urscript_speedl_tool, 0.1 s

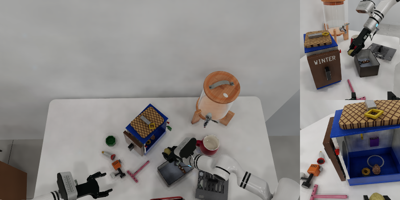R 72 1224 327, -56 74 39, 69 15 71, 30. L -188 1124 174, 75 56 35, 42 0 -91, 62. Camera 1328, -1 90 44, 100 1 0

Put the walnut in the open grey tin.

speedl(in_tool([-0.143, -0.137, -0.091, 0.51, -0.79, 0.14]), a=5) # right
rq_move(255) # right
speedl(in_tool([0.000, 0.000, 0.000, 0.00, 0.00, 0.00]), a=5) # left
rq_move(0) # left
